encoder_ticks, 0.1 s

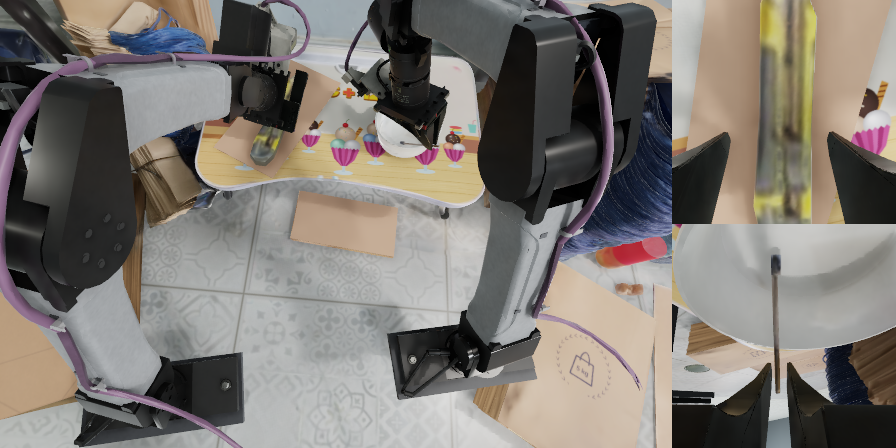R joints 9 126 100 -74 14 -32, 359 -230 71, -11 -26 -96, 68 -72 11, 11. L joints -21 121 79 -10 2 2, 466 43 32, 57 -26 -78, -41 -91 0, 74. Camera 54 0 571, 31 -9 -95, -12 -99 5
2153,3478,3191,1206,2205,1683,11,1804,3420,2952,1929,2069,2075,74

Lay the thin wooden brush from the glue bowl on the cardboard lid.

2151,3480,3191,1203,2203,1687,0,1800,3436,2960,1928,2071,2075,74
